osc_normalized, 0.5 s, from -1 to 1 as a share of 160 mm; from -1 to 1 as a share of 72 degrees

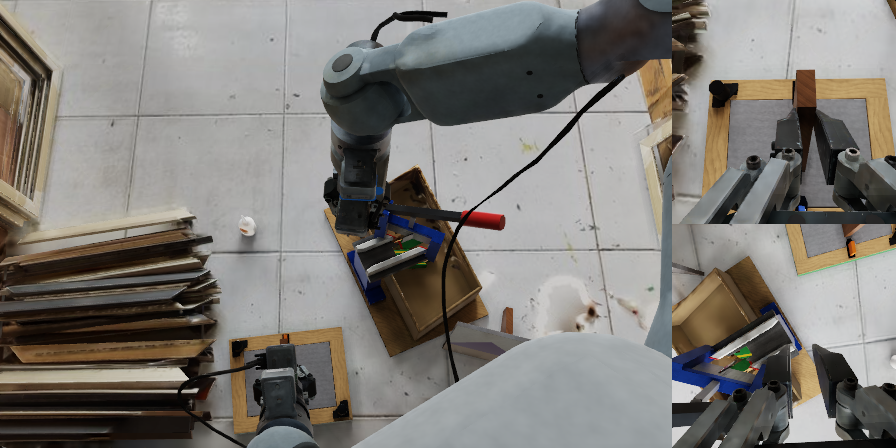R 402 -177 246, -17 12 -98, 57 82 0, 18. L 317 0 97, 55 -24 -80, -40 -92 0, 12. Camera 105 27 1190, 32 -18 -93, -50 -87 0

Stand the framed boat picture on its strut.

[0.000, 0.000, 0.000, 0.000, 0.000, 0.000, 0.65, -0.093, 0.046, 0.107, 0.042, 0.145, 0.040, 1.00]
